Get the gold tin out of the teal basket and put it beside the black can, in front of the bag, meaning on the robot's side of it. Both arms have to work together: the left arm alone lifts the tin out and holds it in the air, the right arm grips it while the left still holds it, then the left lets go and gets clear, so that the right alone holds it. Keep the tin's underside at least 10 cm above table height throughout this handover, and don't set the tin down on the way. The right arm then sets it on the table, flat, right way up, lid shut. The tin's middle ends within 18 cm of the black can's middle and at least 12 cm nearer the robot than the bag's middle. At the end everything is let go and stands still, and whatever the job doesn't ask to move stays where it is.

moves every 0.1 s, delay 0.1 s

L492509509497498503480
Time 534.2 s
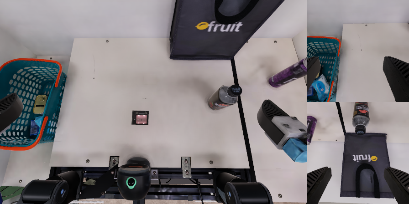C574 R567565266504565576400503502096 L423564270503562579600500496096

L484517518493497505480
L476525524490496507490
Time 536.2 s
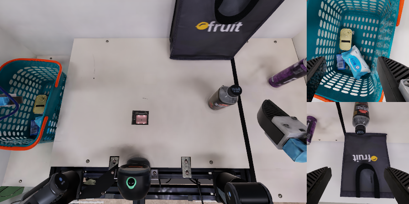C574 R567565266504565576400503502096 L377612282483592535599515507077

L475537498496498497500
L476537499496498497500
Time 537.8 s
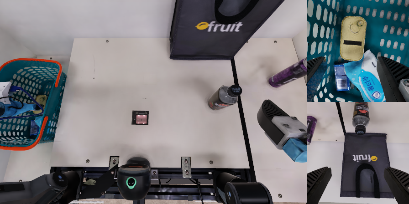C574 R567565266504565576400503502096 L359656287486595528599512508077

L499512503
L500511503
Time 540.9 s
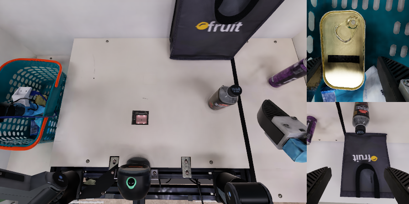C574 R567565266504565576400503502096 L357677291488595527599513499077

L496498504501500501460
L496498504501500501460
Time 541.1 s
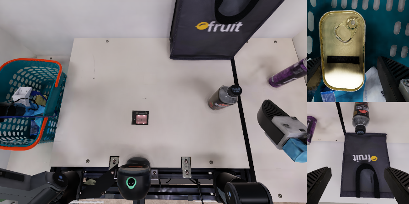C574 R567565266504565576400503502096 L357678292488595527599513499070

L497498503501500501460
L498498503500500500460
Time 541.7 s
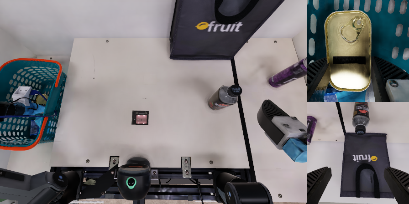C574 R567565266504565576400503502096 L356677292488595528599513498055

hold
hold
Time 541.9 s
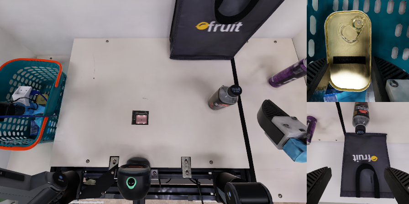C574 R567565266504565576400503502096 L356677293488595528599514498055

hold
L499487501
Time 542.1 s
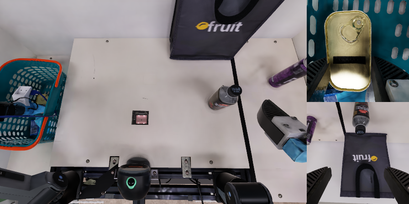C574 R567565266504565576400503502096 L356677293488595528599513498055

L500475502
R494503503498501505500 L502462501
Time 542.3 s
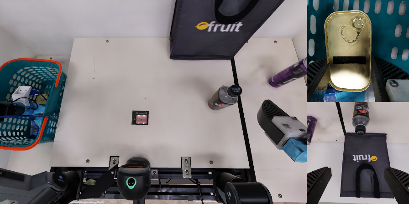C574 R567565266504565576400503502096 L357676292488595528599513499055

R489506506497502509500 L504454501
R489507507497502510500 L503461501
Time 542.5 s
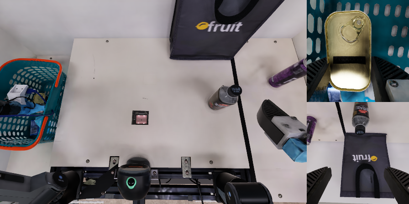C574 R566565266503565576400501503096 L357671292488595528599513499055

R487508508496503511500 L508463499
R485509509495503512500 L513462496
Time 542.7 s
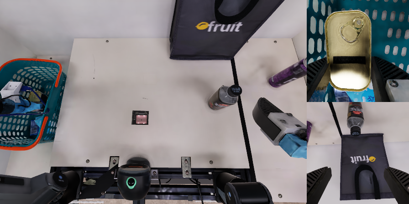C574 R564566267499567574400494504096 L358663292488595528599513499055

R484511510494504514500 L517458495
R488508508496504511500 L514467496500502500490
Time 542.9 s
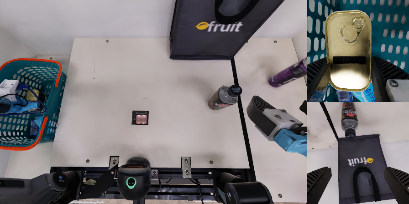C574 R562568268497568573401489506096 L359658292488595528599513499055

R486507508496503511500 L514468495500503500490
R485508508495504512500 L516465495500504501490
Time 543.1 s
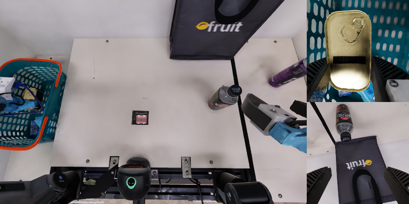C574 R560569269493570571402482509096 L362652291488595528599513498055

R484509510494504514500 L518459494500505501490
R486507508496503511500 L514467496500504501490
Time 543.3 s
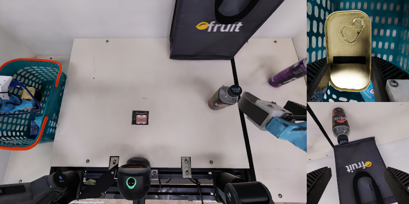C574 R557571270490572568404475512096 L365646290489595529599513495055

R486506508496503511500 L515467496500505501490
R485507508495505512500 L516464496500507501490
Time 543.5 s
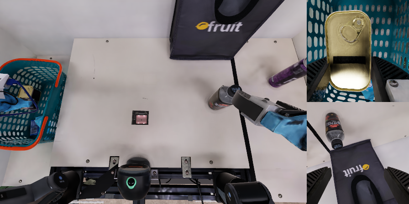C574 R555572271487573567405471513096 L367642290490595529599513494055

R484508509494506513500 L517457497501509501490
R486507508495504510500 L512464499501507502490
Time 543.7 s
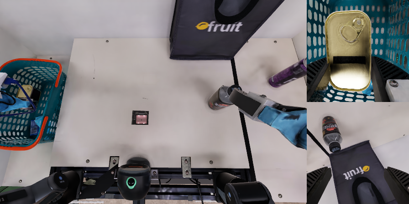C574 R553573272484575564409464518096 L371636288492596528599511490055

R486507507495504510500 L514464500502509502490
R485507507494504511500 L519463500502510502490
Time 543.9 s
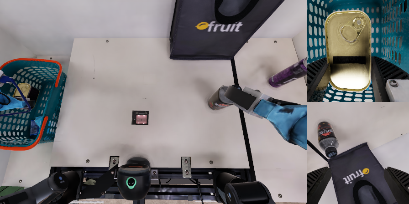C574 R551574272482576563410461521096 L373632288493595529598512487055

R483508507493505512500 L524460500502512502490
R486507506494504510500 L519467501502510502490
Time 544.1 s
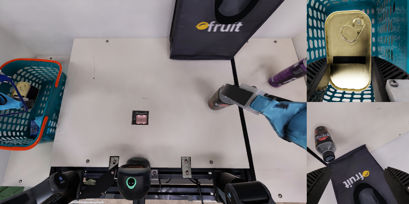C574 R549576273479577561413457525096 L376627288494595530598512482055

R485507506494505510500 L523471504502511502490
R484508506493506511500 L528472507502513502490
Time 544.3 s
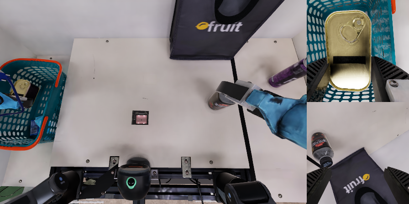C574 R546577273475578558417452529096 L380622287496595530596512475055

R482509507492506512500 L534471509502515502490
R481509506491507513500 L537473510503517502490
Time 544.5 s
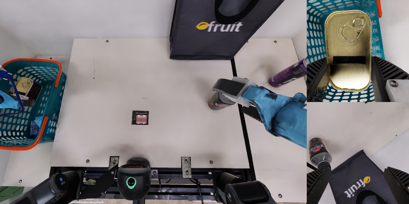C574 R544578274473578556420449533096 L385619288498595531594512469055

R480509506491507513500 L538476510503517502490
R481510505490507513500 L538478511503517502490
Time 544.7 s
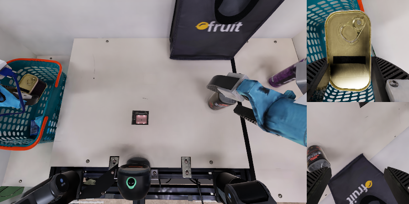C574 R541581275469580551427446541096 L393615290501595532590513458055

R481509505490507512500 L540481511503516502490
R481509504490507512500 L541482511503516502490
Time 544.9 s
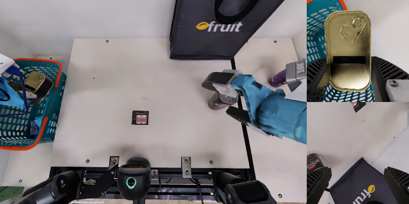C574 R539582275466580549431444545096 L398614291503595532586513451055

R481509504490508511500 L541484511504516502490
R481509504489508511500 L540485510503516502490
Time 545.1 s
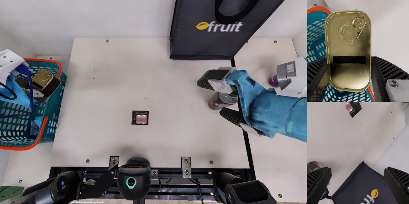C574 R536583275463581546436442551096 L405612293506595532581514443055

R481509503489508511500 L541487509503516502490
R481509503489508511500 L541487508503516501490
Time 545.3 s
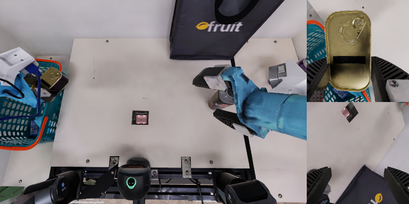C574 R533585276461582542442442557096 L412611294509594532576515436055

R481508503489508511500 L542489507504515501490
R482509502488508510500 L542489505504515501490
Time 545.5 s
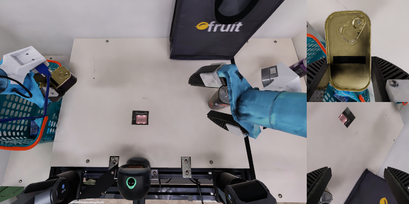C574 R529586276457582538450443565096 L421610295512594531568515428055

R482509502488508510500 L542489505504515501490
R482509501488508510500 L542489503504515501490
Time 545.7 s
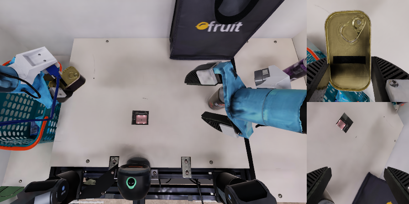C574 R527587276455582536454444569096 L427610295514594530563515424055

R482509501487508509500 L542489502505515501490
R482509500487508509500 L542490501504515501490
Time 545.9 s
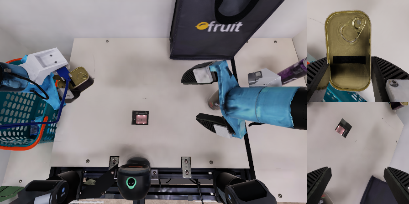C574 R525589276452582532460447575096 L434609295517594530555516418055

R482509500487509509500 L542490499504514501490
R482508500487509508500 L542490498504514500490
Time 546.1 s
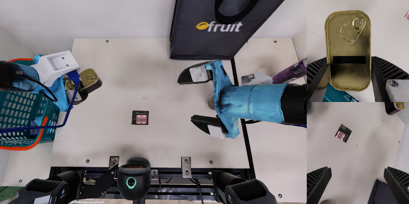C574 R522590276450582529466451580096 L441609294520594529547517414055

R482508500487509508500 L541492496504514500490
R483508500487509508500 L540493494504514500490
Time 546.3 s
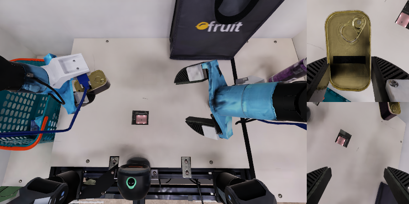C574 R519591275448581525472455585096 L448608292522593528540517410055

R483508500487509508500 L541493492504514500490
R483509499486509507500 L541493492504514500490
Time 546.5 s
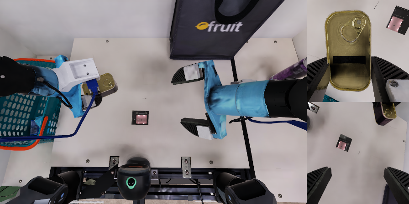C574 R516593275445581522480462590096 L457608289525593526530518406055

R483509498486509507500 L541492490504513499490
R483509498485509507500 L540492489504513499490
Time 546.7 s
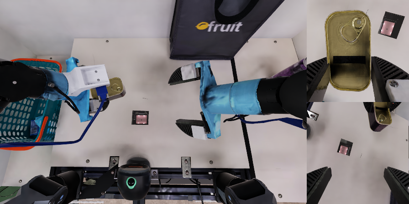C574 R514594275443580518485468593096 L463607286527593524521519404055

R483508498486509506500 L539493488504513499490
R488506499490506504500 L526493495503508499490
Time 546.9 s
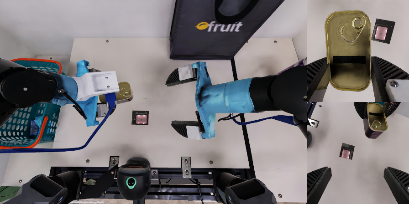C574 R512595275442580516489473596096 L468607284529593523515519403055

R490506499491505504500 L523494495503507499490
R491505499492505504500 L522494494503507499490
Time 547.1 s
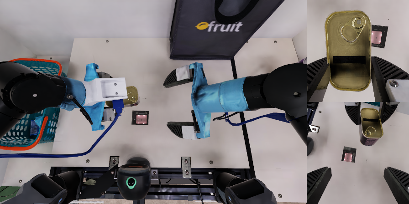C574 R510596274440579513494479598096 L473607281530593521509519402055

R490505499491505503500 L523494492503507499490
R491505499492505503500 L521494494503506498490
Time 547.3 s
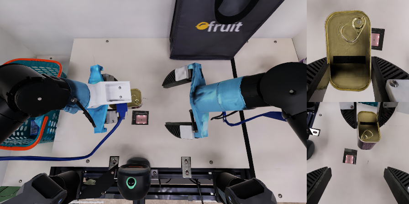C574 R509597274439578511496483598096 L476607279531593520504520402055

R492505499493504502500 L517494497503505498490
R493503499495504502500 L515494499503504498490
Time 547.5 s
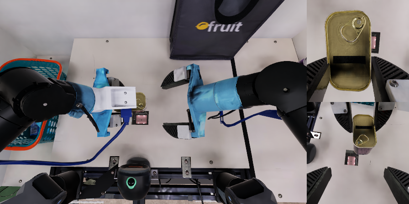C574 R508597274439578510498486599096 L478606277532593519501520402055

R494503499495503502500 L513494500503503499490
R496503500496502501500 L510494502503502499490
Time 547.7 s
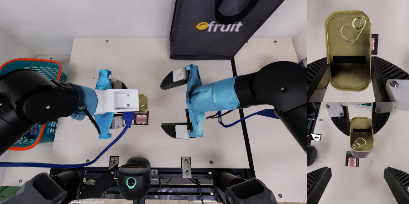C574 R507598274438578510501488599096 L480606276533593518499520402055

R497503500497501501500 L510494503503502498490
R498502500 L509494502503502498490
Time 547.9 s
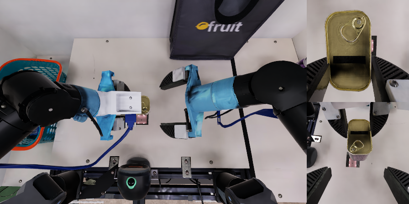C574 R507598274438578509501489599096 L481606275533593518497520402055

R498501499 L510494501503502499490
R498501499 L511494500503503499490
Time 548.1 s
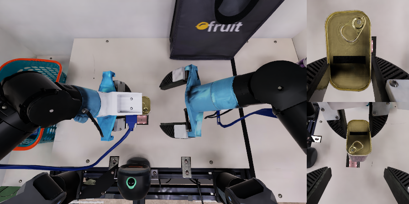C574 R506598274438578509501490599096 L482606275533593518496520402055

L509494502503502498490
L506495505
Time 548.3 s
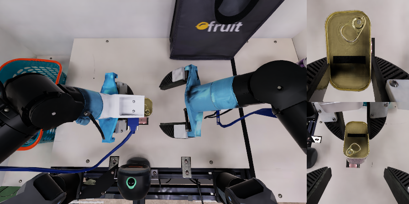C574 R506598274438578509501490599096 L483606274533593518495521402055

L504495506
L504495506
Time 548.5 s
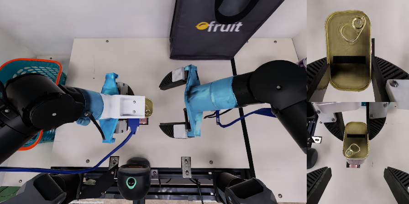C574 R506598274437578508502491600096 L483606274534593518494521402055

L504495505
L504495505
L504496505
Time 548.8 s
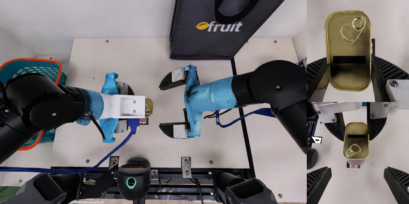C574 R506598274437578508502491600096 L483606274534592518494521402055

L503497504
L502498502
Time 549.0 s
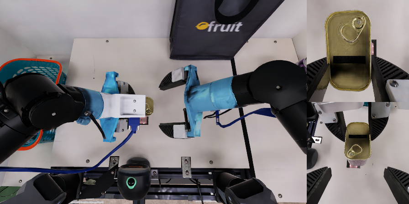C574 R506598274437578508502491600096 L484605275535592519495522403055

hold
hold
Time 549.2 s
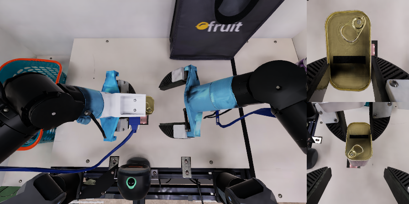C574 R506598274437578508502491600096 L484605275535592520495523403055

hold
R490506502500500500486
R482511502500500501486
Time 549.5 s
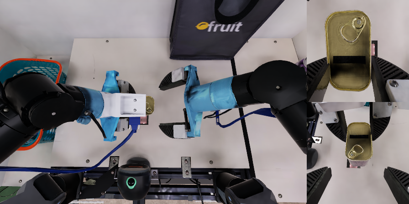C574 R505599273437578508501491600089 L484605275535592520495523403055

R479513503501500501492
R485509504
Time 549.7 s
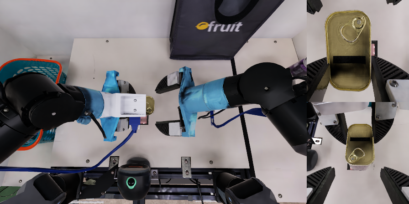C574 R503601273437578507501491600082 L484605275535592520495523403055

R488506505
R489505504
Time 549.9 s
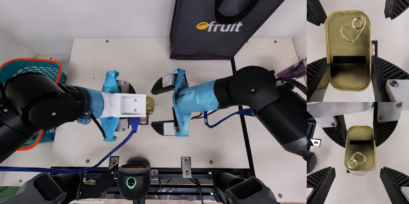C574 R500602274437577507501491600082 L484605275535592520495523403055

R490506503
R491505503
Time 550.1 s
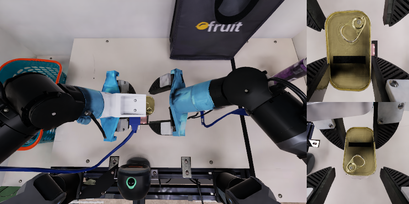C574 R498603274437577508501491600082 L484605275535592520495523403055

R492504503
R492504503
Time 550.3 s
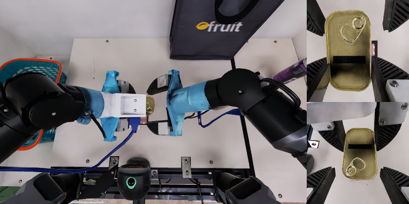C574 R496605274437577508501491600082 L484605275535592520495523403055

R494503503
R495502503
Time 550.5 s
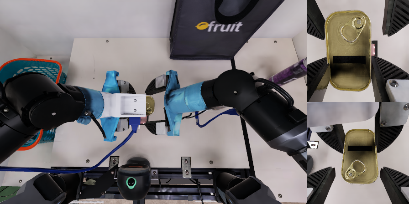C574 R495605274437577508501491600082 L484605275535592520495523403055

R495502502
R496501502
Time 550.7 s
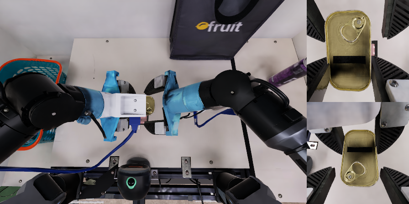C574 R494606274437577508501491600082 L484605275535592520495523403055

R498500502
R499499502500501501460
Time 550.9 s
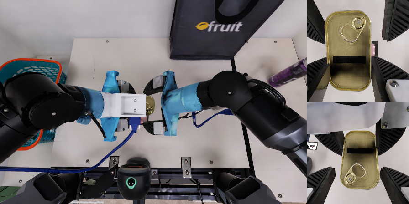C574 R494606274437577508501491600082 L484605275535592520495523403055

R500499502500501501460
R500499502501501500460
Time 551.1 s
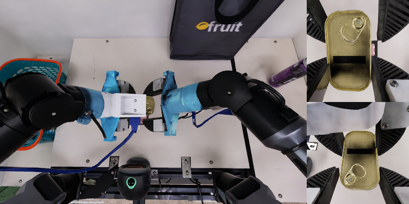C574 R494606274437577508501491600060 L484605275535592520494523403055

R500500501501500500460
R500499501500500500460
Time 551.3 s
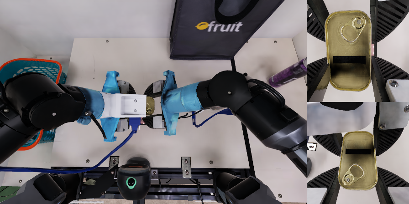C574 R494606275437577508502491600053 L484605275535592519494523403055

R500499501500500500460
hold
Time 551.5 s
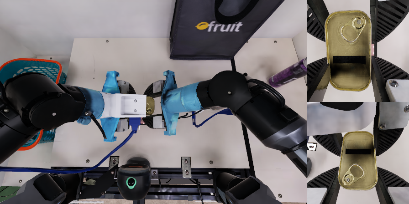C574 R494606275437577508502491600053 L484605275535592519494523403055

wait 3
L499500501500499500520
L499500501500499500520
